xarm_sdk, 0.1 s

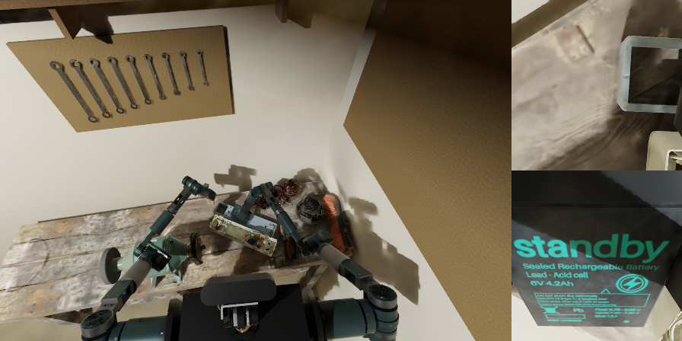R 595 4 102, 15 29 -94, -88 47 0, 70. L 680 200 163, 30 -15 -94, -47 -88 0, 79. Camera -72 -32 1307, 62 -4 -78, -8 -100 -1
right.set_servo_cartesian([594.8, 4.5, 101.9, 179.9, 19.3, -118.2])
right.set_gripper_position(742)
left.set_servo_cartesian([680.5, 199.7, 163.0, -179.8, -19.6, -27.9])
left.set_gripper_position(843)

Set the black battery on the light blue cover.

right.set_servo_cartesian([592.9, 1.3, 93.5, 179.7, 20.2, -118.1])
right.set_gripper_position(309)
left.set_gripper_position(850)
